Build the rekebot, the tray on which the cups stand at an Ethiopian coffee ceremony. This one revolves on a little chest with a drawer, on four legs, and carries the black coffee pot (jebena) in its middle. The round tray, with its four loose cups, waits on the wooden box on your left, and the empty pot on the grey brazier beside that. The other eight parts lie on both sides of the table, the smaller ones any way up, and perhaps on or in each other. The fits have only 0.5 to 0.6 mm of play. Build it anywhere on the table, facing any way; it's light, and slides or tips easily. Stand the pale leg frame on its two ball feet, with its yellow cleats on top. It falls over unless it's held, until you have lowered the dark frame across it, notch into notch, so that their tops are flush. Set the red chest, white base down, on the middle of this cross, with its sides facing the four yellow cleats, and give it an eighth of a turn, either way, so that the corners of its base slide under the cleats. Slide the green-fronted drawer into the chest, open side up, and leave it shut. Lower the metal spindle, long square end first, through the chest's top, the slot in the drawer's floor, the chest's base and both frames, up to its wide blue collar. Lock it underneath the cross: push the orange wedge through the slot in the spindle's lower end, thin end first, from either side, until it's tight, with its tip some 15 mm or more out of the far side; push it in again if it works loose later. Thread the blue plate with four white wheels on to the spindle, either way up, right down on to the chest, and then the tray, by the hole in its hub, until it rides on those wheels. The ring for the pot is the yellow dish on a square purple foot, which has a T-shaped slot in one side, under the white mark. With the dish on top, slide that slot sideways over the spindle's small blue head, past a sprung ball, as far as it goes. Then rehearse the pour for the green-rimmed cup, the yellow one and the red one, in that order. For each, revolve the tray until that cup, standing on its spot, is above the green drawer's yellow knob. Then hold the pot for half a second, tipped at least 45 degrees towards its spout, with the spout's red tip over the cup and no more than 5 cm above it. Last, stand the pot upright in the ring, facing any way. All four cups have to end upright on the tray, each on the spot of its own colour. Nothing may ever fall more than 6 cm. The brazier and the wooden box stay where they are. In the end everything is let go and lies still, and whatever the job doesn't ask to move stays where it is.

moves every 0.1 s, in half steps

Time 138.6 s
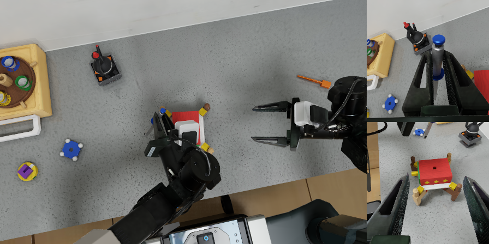C577 R541656288405531508508501600057 L491662294467528590590537521011

L575474511541492437490
L561486502532494449490
L549498498524496462490
L530506494514498480490
L516508493505498493490
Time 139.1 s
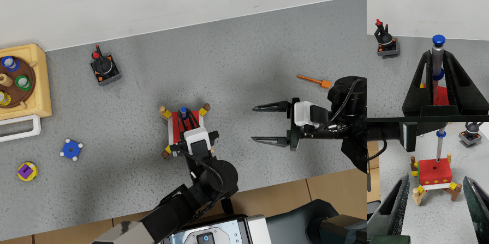C577 R541656288405531508508501600057 L503662296471518594595500530011

L505502495
L503494496
L500490498
L500490498
L500490498
L500492498
L500494498
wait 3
L498500498500504500508
L499500494502510498500
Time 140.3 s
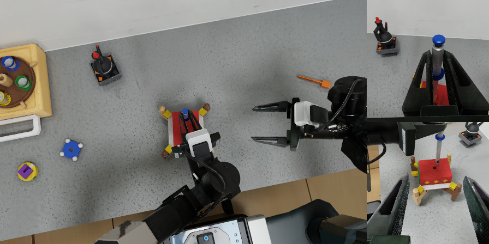C577 R541656288405531508508501600057 L504662295471518594596500529012

L498506489502510500500
L498514489500510500500
L499522496498506502500
L496522499
L497516504
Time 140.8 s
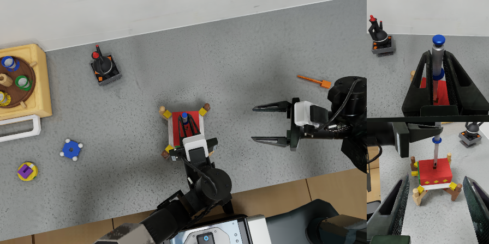C577 R541656288405531508508501600057 L504665293476518595597499524012

L498516502
L498518502
L498522502
L500522502
L500524502
